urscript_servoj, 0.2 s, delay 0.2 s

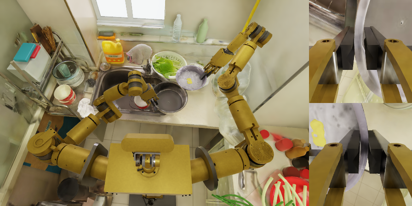R joints -2 87 147 -54 -49 129 -36, 527 -313 450, -7 38 -92, 16 -91 -38, 8. L joints 8 110 -42 -66 -53 112 -110, 402 -9 318, 12 -25 -96, 42 -87 27, 11. Camera -154 -27 1359, 47 2 -88, 3 -100 -1
servoj([-0.0292, 1.5160, 2.5705, -0.9383, -0.8592, 2.2514, -0.6241]) # right
rq_move(231) # right
servoj([0.1366, 1.9120, -0.7334, -1.1457, -0.9337, 1.9529, -1.9227]) # left
rq_move(225) # left

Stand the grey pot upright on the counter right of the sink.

rq_move(255) # right
servoj([-0.1771, 2.0004, -0.1136, -0.7067, -1.5904, 1.4612, -1.7788]) # left
rq_move(255) # left
